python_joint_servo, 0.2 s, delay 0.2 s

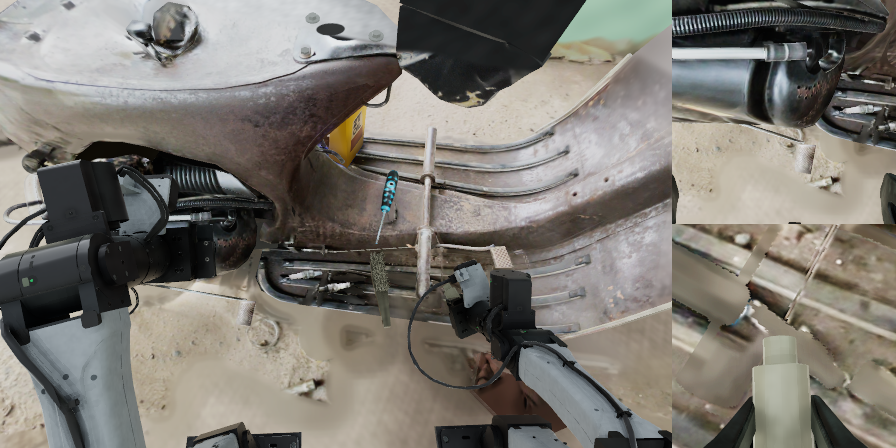R joints -1 71 20 -5 -12 -17, 271 -202 275, 56 19 -81, 33 -95 1, 26. L joints 14 76 99 -83 6 10, 275 278 571, 50 2 -86, 3 -100 0, 98. Camera 37 52 1068, 48 -1 -88, -4 -100 -1
right.servo_j([-0.023, 1.233, 0.351, -0.085, -0.203, -0.295])
right.gripper.move(0.026)
left.servo_j([0.242, 1.324, 1.721, -1.449, 0.105, 0.180])
left.gripper.move(0.098)

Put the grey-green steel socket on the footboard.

right.servo_j([-0.026, 1.303, 0.331, 0.043, -0.230, -0.276])
right.gripper.move(0.000)
